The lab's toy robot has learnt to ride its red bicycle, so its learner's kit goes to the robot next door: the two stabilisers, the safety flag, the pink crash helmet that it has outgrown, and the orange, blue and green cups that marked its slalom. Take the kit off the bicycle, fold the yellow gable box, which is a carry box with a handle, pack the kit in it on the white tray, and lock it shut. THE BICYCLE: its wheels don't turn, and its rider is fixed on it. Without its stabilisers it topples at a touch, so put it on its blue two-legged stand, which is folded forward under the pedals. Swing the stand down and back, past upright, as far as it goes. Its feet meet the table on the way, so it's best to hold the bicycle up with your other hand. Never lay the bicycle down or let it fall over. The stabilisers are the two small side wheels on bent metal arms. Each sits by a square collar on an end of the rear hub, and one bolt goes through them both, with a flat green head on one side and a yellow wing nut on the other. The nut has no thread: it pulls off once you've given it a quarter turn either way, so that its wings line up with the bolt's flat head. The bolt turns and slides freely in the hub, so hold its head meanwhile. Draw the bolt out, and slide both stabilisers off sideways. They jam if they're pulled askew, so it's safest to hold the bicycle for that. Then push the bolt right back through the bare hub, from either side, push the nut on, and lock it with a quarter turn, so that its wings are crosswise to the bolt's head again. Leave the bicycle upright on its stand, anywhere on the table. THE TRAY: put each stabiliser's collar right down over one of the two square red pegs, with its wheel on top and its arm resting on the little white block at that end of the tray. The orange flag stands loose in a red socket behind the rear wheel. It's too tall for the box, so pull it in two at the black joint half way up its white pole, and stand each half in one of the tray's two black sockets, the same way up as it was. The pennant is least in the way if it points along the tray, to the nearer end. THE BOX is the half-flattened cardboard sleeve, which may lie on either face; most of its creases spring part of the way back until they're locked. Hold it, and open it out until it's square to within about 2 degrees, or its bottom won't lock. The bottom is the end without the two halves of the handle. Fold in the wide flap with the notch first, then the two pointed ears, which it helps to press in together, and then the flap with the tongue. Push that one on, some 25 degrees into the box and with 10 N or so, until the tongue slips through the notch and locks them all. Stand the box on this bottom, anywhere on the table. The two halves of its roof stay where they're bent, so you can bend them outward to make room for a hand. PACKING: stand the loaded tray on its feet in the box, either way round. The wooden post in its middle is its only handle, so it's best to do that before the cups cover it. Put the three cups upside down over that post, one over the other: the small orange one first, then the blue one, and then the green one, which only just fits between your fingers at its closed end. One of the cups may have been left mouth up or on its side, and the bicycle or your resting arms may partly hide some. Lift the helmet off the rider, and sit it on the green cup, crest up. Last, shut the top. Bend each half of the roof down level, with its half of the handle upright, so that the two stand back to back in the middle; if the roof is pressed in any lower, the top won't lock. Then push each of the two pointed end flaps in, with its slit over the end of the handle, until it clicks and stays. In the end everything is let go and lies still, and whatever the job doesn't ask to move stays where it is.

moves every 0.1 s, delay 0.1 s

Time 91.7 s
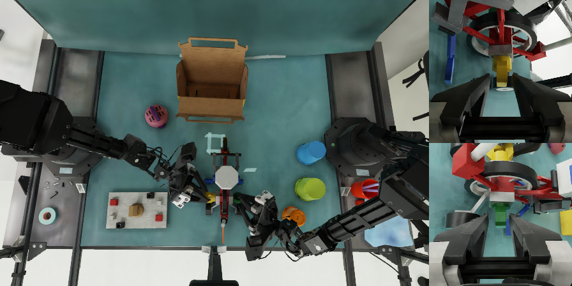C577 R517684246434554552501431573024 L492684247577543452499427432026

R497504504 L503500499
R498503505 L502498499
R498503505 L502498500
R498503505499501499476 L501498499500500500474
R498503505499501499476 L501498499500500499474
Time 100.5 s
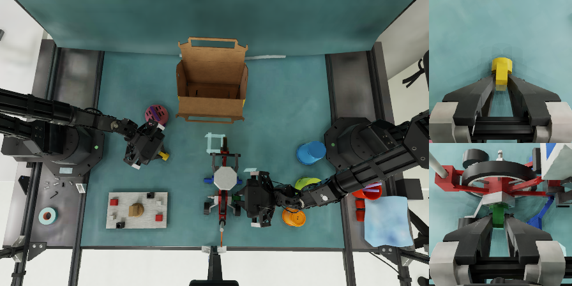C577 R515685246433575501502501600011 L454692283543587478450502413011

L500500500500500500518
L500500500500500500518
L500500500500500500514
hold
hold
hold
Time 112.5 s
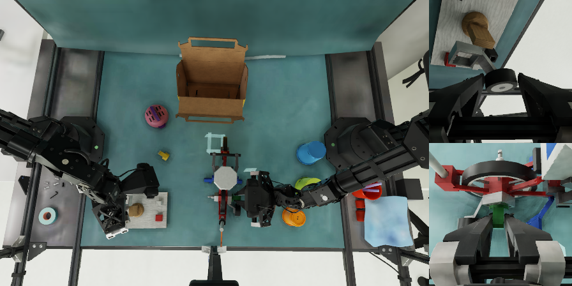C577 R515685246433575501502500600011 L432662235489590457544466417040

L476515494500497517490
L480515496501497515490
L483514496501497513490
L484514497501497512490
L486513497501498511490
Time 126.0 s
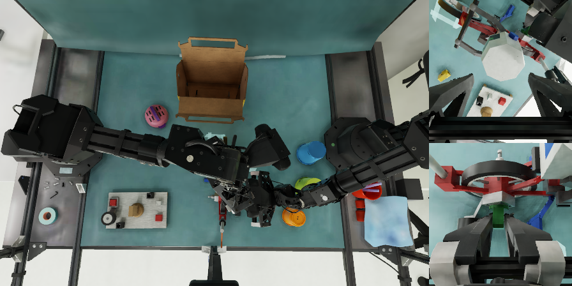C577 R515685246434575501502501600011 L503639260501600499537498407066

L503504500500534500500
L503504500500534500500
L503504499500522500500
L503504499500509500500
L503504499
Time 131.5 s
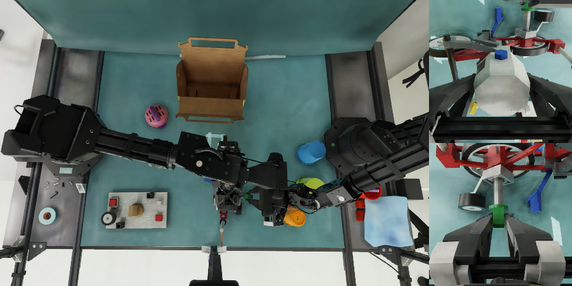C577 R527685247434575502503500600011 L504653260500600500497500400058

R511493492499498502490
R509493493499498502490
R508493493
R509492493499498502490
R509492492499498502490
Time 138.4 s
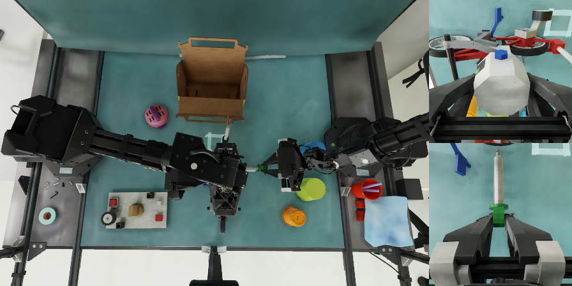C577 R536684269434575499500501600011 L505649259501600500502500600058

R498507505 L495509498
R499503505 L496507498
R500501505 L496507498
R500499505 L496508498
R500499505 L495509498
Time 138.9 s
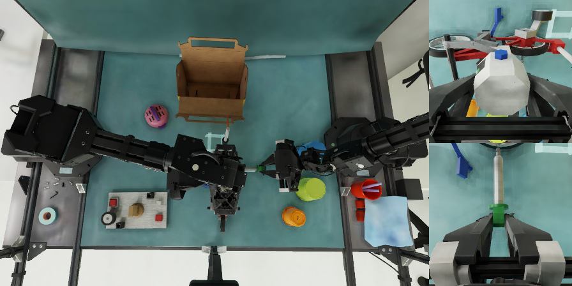C577 R536686269434575499498500600011 L505653259501600500502500600058

R500499505 L495506498
R500499505 L495502498
R500499504 L496502498
R501499502 L496503498
R501500502 L496503498
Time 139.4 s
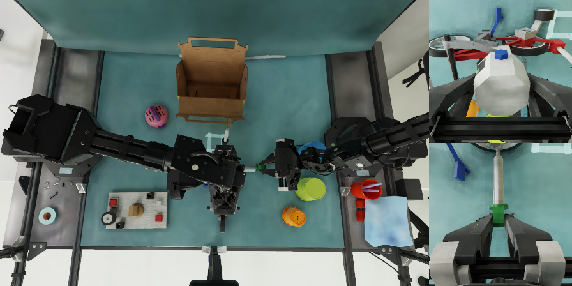C577 R536686270434575500500500600011 L505653259502600500502500600058

L496503498
L496502498
L497503498
L498503498
L498503498
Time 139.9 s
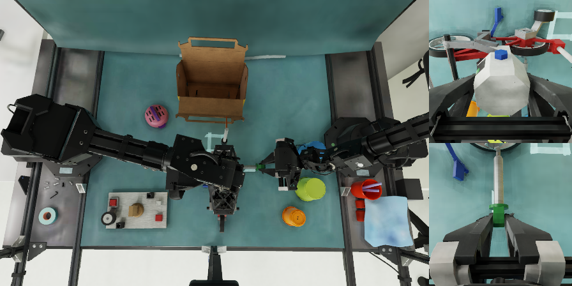C577 R536686270434575500500500600011 L504653258502600500502500600058

L498503498
L499502499
L499502499
L500502499
L499502499
L500502499
L500502499
L500502499
L500502499
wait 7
R500499497499501498490
R499497494499502497490
R497496494
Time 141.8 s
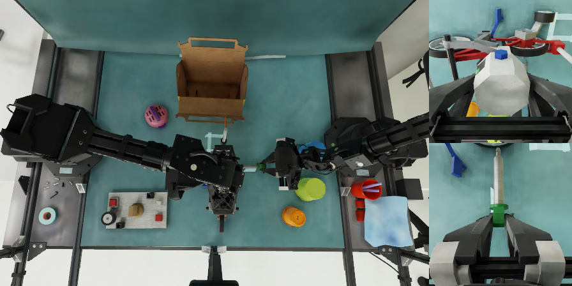C577 R537687271435576501501499600011 L504653258501600500502500600058

R495494491499502499490
R495494489499502498490
R495494490
R493494493
R490495496
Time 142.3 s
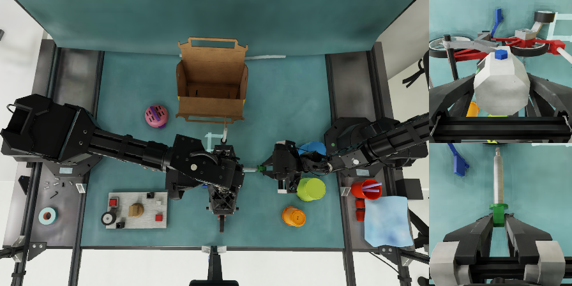C577 R536686269439579503504500600011 L504653258501600500502500600058

R491496496
R494498497
R495498498
R495498498
R495499498
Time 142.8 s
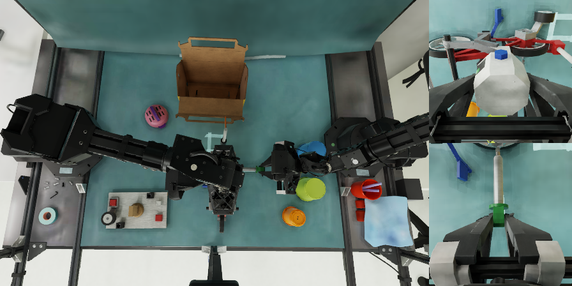C577 R535685268438579502504500600011 L504653258501600500502500600058

R496499498
R497500498
R498499499
hold
hold
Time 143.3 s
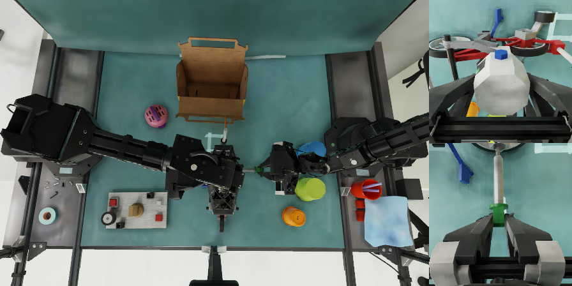C577 R534685268438578502504500600011 L504653258501600500502500600058

hold
R498500501
R496499501
R495499501
R496500501
R496501500
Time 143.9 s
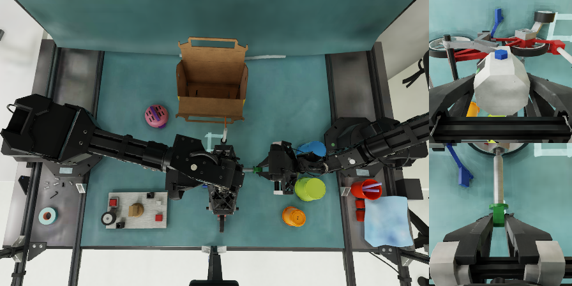C577 R533685268438578502504500600011 L504653258501600500502500600058

R495500500
R495500500
R495500500
R494500501
R493500501
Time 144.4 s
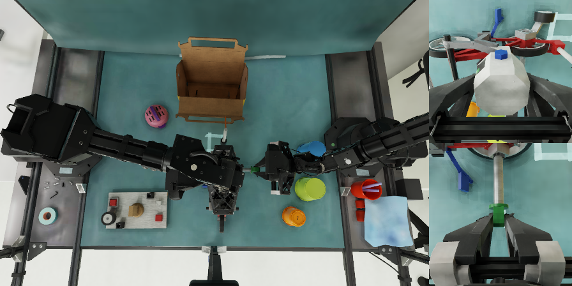C577 R531685268438578502504500600011 L504653258501600500502500600058

R492499500
R491499500
R491500500
R492500500
R491499500
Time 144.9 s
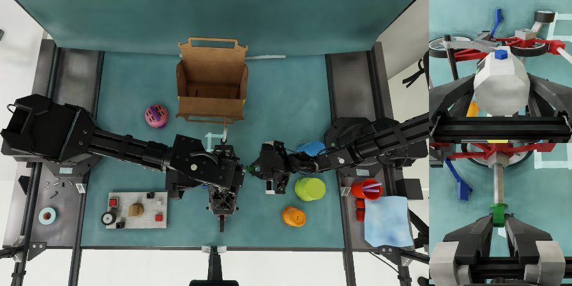C577 R527685268438578502504500600011 L504653258501600500502500600058

R491499500
R491500500
R492500500
R493500500
R492499500
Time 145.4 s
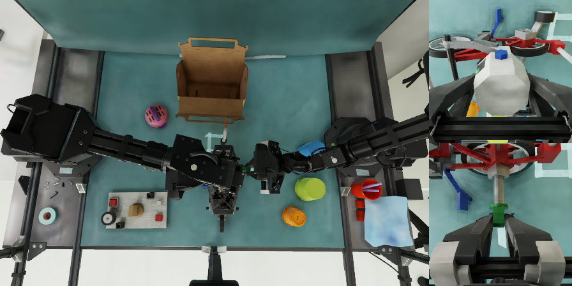C577 R523685268438578502504500600011 L504653258501600500502500600058

R492499500
R492499500
R492499500
R491499500
R491499501
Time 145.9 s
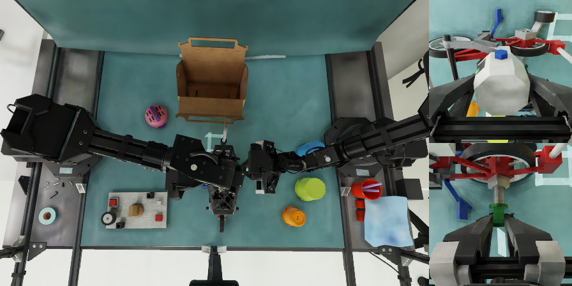C577 R520685268438578502503500600011 L504653258501600500502500600058

R491499501
R492499501500499501490
R491499500
R491499501
R492499500
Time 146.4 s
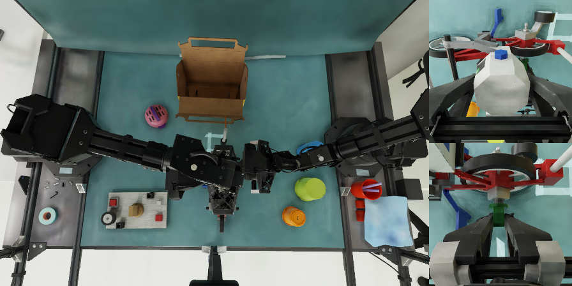C577 R516685269437578502502500600011 L504653258501600500502500600058

R495499500
R497498500
hold
hold
hold
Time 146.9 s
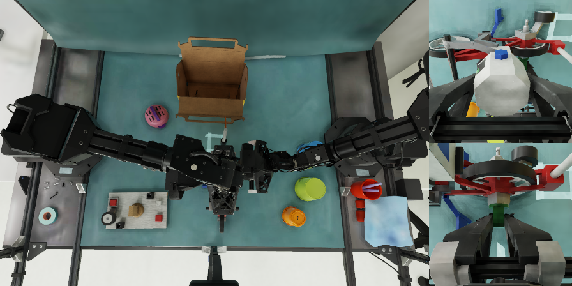C577 R515685269437578502502500600011 L504653258501600500502500600058

R499500500 L500501500500500500514
R500500500 L500500500500500500510
L500500500500500500509
L501498505
L502483508
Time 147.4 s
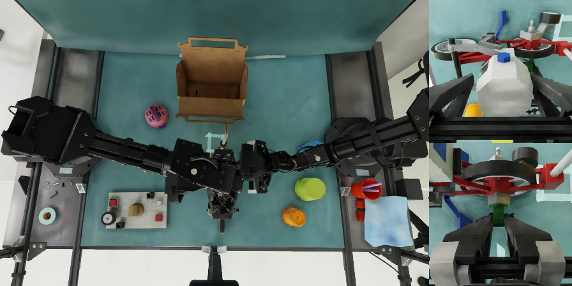C577 R515685268437578501501499600011 L503654256500600499503501600066

L502469507
L502462506
L501461506
L500475505501498499500
L500486505500497499500
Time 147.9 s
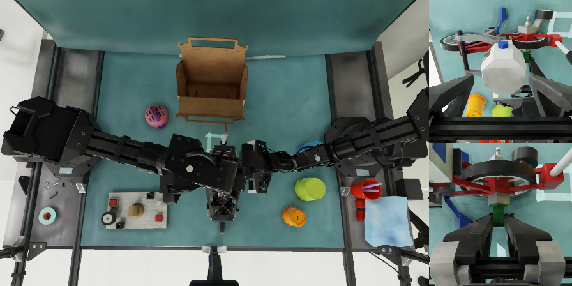C577 R515685268437578501502500600011 L503642256500600499503501600066

L495493503498491498500
L490492502496485497500
L485491501495480496500
L482489501494478495500
L480493500493478495500
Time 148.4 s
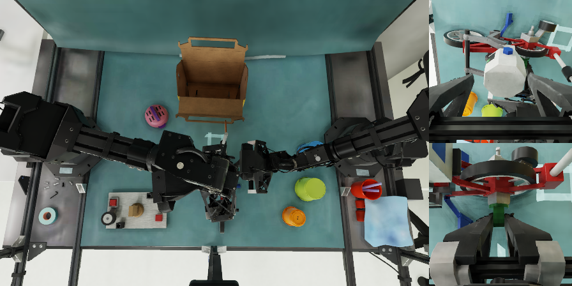C577 R515685268437578501502500600011 L499642255503600494480506598066

L480497498493478495500
L480500498493478495488
L481503497493478496488
L482506496493478496492
L482508494493479496500
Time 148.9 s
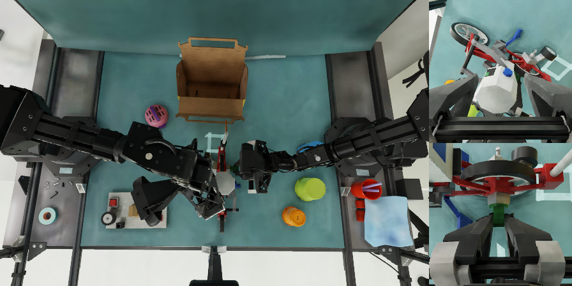C577 R515685269437578502502500600011 L491644254511598486448517584055

L483509494492479496500
L485509494491479496500
L487510497491478497500
L489510498491479497500
L491510499491479497500
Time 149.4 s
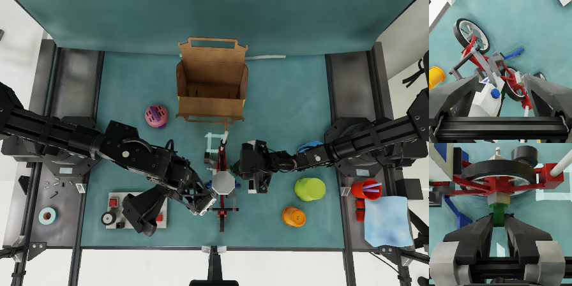C577 R515685269437578502502500600011 L485650252520596479425528559054

L492509499491479497500
L494509501491479497500
L495509502491478497500
L497509503491478497500
L498509505491478497500
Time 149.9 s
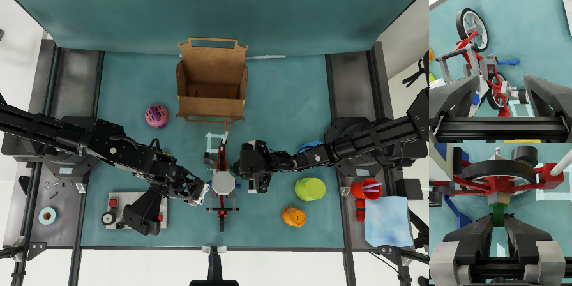C577 R515685269437578502502500600011 L482655252530592475411537527054

L500508506490479497500
L500508508490479497500
L501508509490478497500
L503509512491477496500
L504509513491477496500
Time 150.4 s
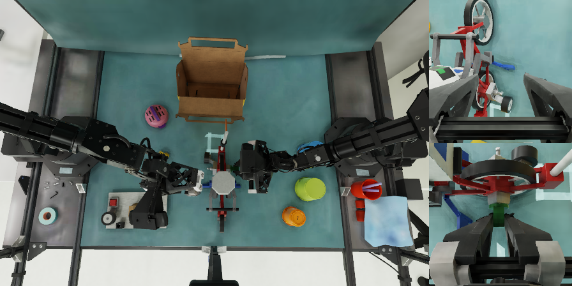C577 R515685269437578502502500600011 L481659253540588473409540496054

L504510514491478496500
L504510515491478495500
L504511516490478495500
L505512516490478494500
L504513516490478494500
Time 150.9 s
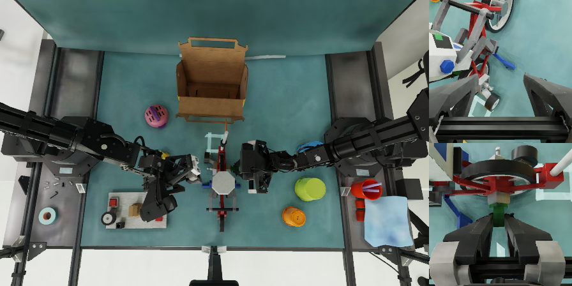C577 R515685269437578502502500600011 L483664257554581476419541458054

L504513516490479494500
L504514516490480494500
L504517517489479494500
L503520518489479494500
L503522518489480494500
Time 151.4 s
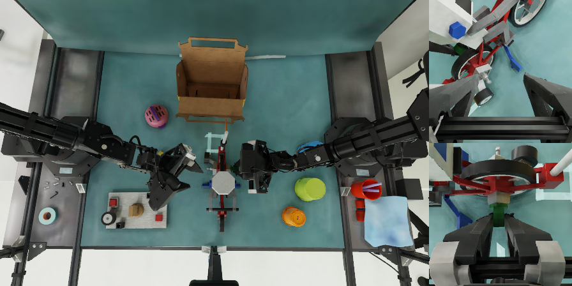C577 R515685269437578502502500600011 L484670262567571481441537428054

L503522518489480495500
L502522519488480495500
L501523519487481495500
L501523521487482494500
L500522522488482494500
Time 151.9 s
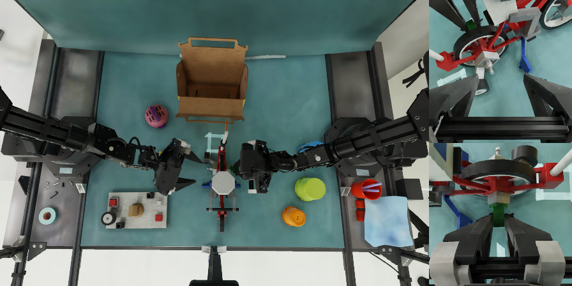C577 R515685269437578502502500600011 L486677267576563487465524410054

L500519521489484494500
L499518519490486496500
L499515518492488497500
L498511513496493498500
L497509510497494498500
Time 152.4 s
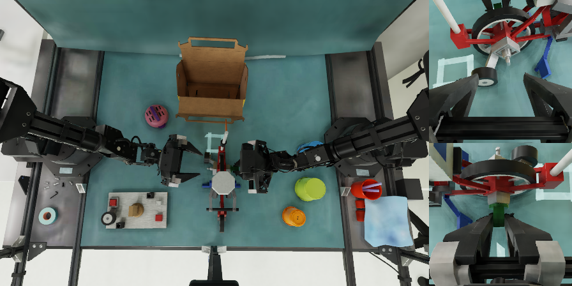C577 R515685269437578502502500600011 L487683273583556493486510402054

L497509510496494499500
L497510511496493499500
L497510512496493498500
L497510512496493498500
L497510512496494499500
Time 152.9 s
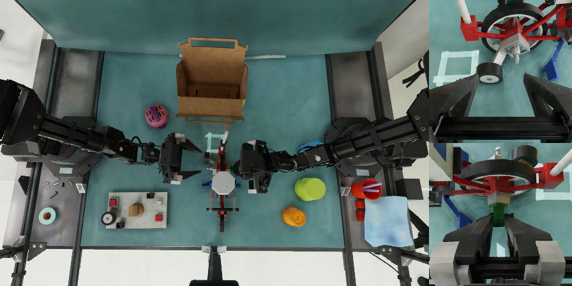C577 R515685269437578502502500600011 L487685276585552497494503400054

L497508510498496500500
L497506508
L496506505
L496505505
L496505505
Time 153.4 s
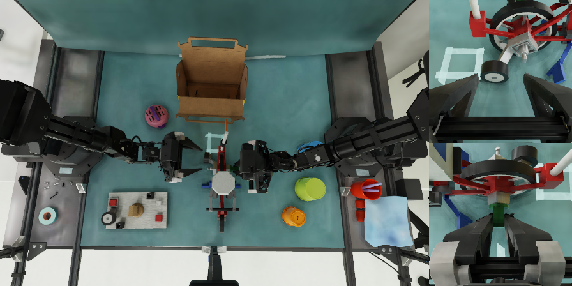C577 R515685269437578502502500600011 L487686277586551498498500400054

L496505505
L498503504
L498502502
hold
hold
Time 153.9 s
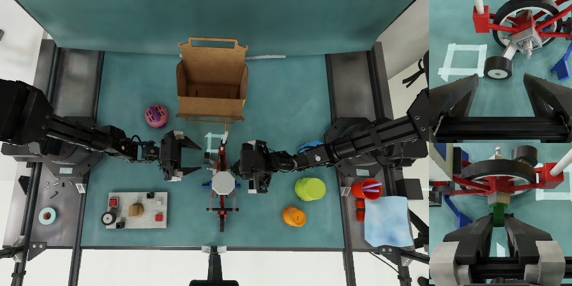C577 R515685269437578502502500600011 L486687278585552499499500400054

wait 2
L501501502
L502502504500501500500
L503501504
L502501502
L507503500
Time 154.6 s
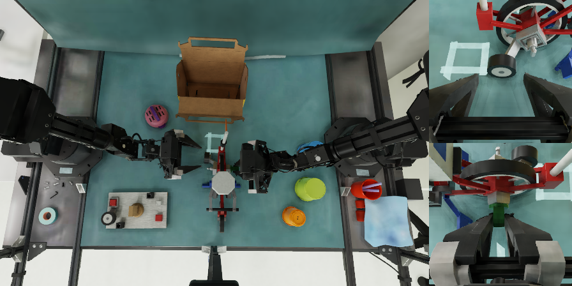C577 R515685269437578502502500600011 L486688280585552499498500400054

L513505499
L519506499
L521506500
L517503500
L513500499
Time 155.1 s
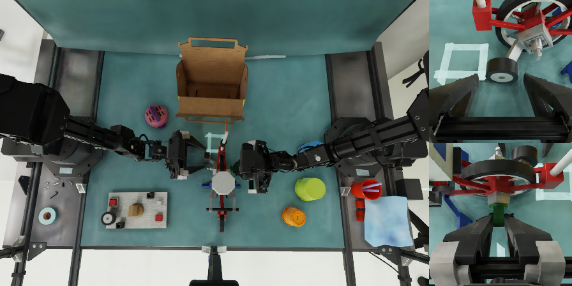C577 R515685269437578502502500600011 L490692280585553499498501400054

L509498499
L506497499
L505496499
L505496499
L505496499500500498460
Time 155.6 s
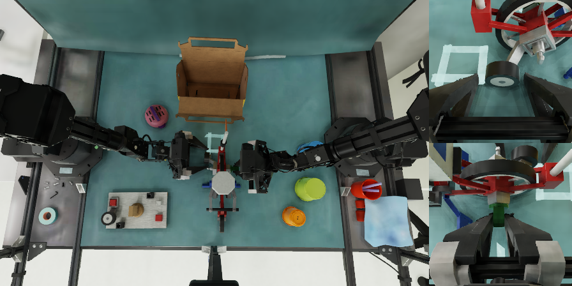C577 R515685269437578502502500600011 L492693280585553499498501400054

L505495499500500498460
L504496499500500499460
L504497499500500499463
L503497499500501499463
L502497499500501499463
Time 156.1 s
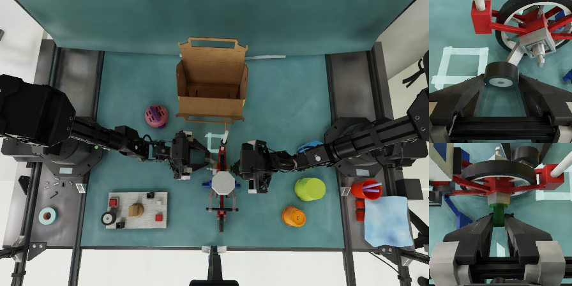C577 R515685269437578502502500600011 L492693280585553499498500400038

L498497499
L493498499
L484498500
L478498499
L477498499
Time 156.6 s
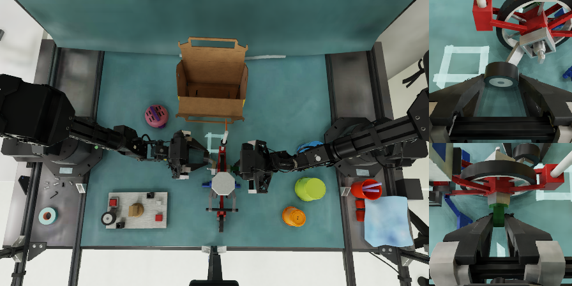C577 R515685269437578502502500600011 L490692280585552499498501400038

L482499499
L484500499
L484499499
L484493498
L485487498
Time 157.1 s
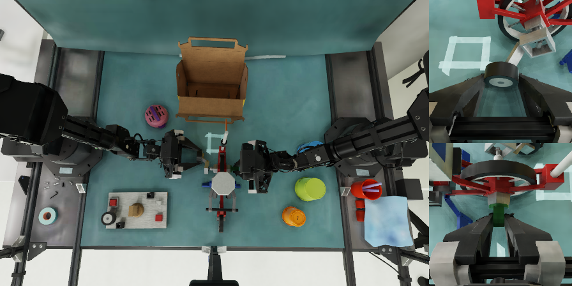C577 R515685269437578502502500600011 L485691280586551499498501400038

L489490498
L492495499
L492502499
L492502499
L492503499
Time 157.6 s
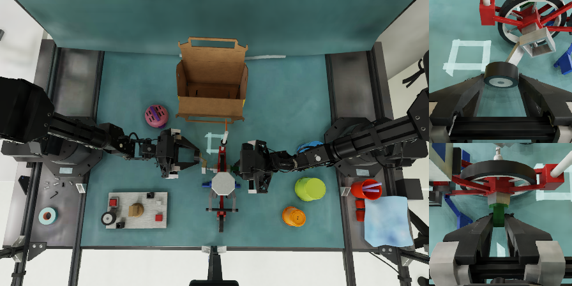C577 R515685269437578502502500600011 L484688280586551499498500400038

L492503499
L495502498
L496501499
hold
hold
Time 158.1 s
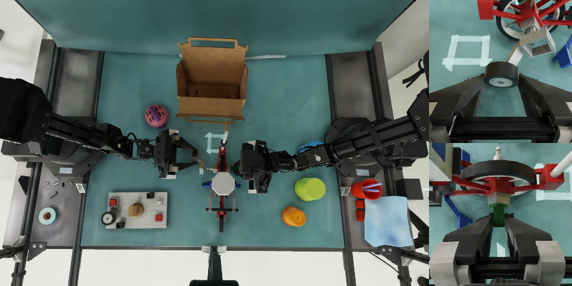C577 R515685269437578502502500600011 L482688280585552498498500400038

hold
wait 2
L494496491498503507490
L488492483497506515490
L484489477498508520490
L484488475498509521490
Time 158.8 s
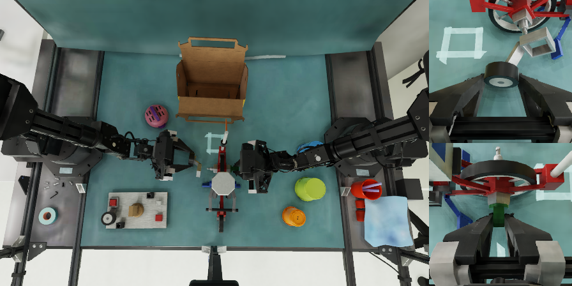C577 R515685269437578502502500600011 L478687276576564493492498400038

L485488475500509521490
L487487477501509521490
L488487477502509521490
L489486478503509520490
L489487479505509520490
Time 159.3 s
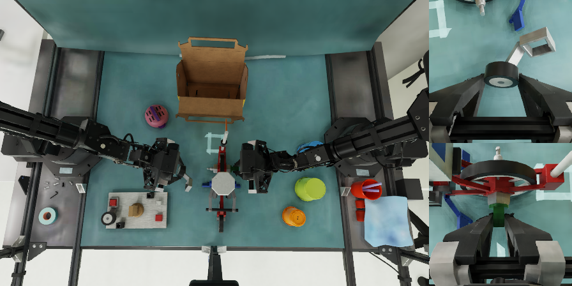C577 R515685269437578502502500600011 L469683266549586485479495402038

L490487480506509520490
L491487481507509520490
L491488482507508520490
L491491483508507520490
L491492483509507520490
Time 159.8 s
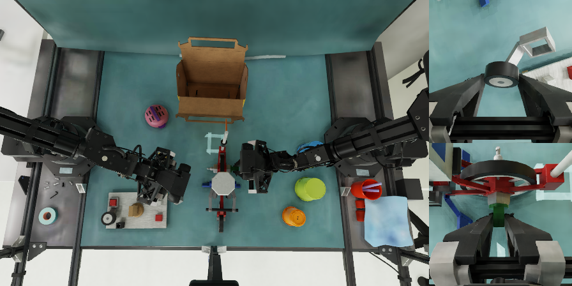C577 R515685269437578502502500600011 L463678258520598490467497406038

L491492483510507520490
L491492484511507520490
L492492485512507520490
L492492486512507519490
L492492486513506519490
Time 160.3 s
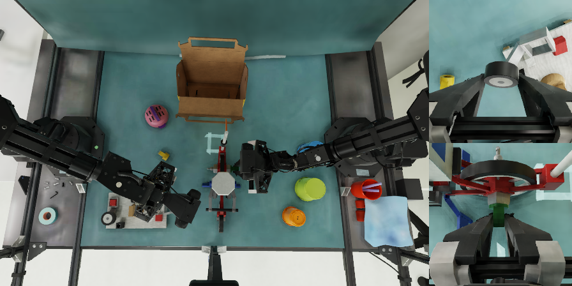C577 R515685269437578502502500600011 L457675252489599506456501410038

L492491486513506518490
L493491486514506518490
L493491487514506517490
L496494491510503511490
L497494492508502509490
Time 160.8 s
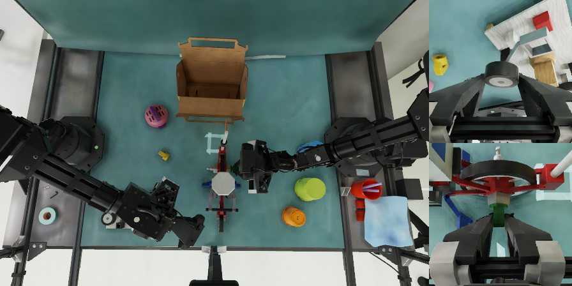C577 R515685269437578502502500600011 L453672247468591525447504415038

L498495493508502508490
L499496495507501506490
L500498496504501503490
L502499497502500502490
L502502498
